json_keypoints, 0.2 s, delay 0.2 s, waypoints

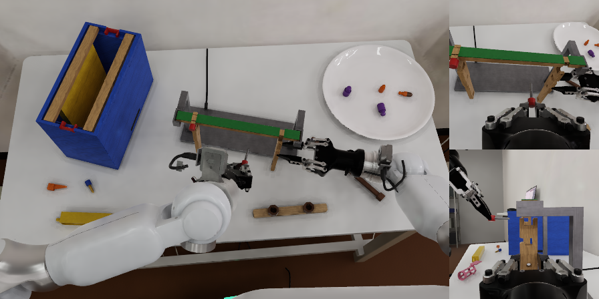R 526 -122 127, 21 98 -1, 98 -21 -1, 30. L 461 -24 193, 55 -33 -77, -28 -94 20, 12. Camera 108 26 1081, 40 -1 -91, -2 -100 0
{"right": {"points": [500.7, -239.1, 127.7, 501.4, -116.6, 126.9, 550.1, -127.0, 126.5]}, "left": {"points": [394.5, 15.5, 284.9, 456.3, -38.8, 196.0, 465.2, -8.4, 189.5]}}

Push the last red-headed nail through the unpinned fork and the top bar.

{"right": {"points": [500.8, -239.3, 128.3, 516.0, -119.9, 126.9, 535.6, -124.1, 126.9]}, "left": {"points": [391.8, -13.6, 299.3, 457.8, -62.0, 211.1, 462.8, -43.2, 206.7]}}
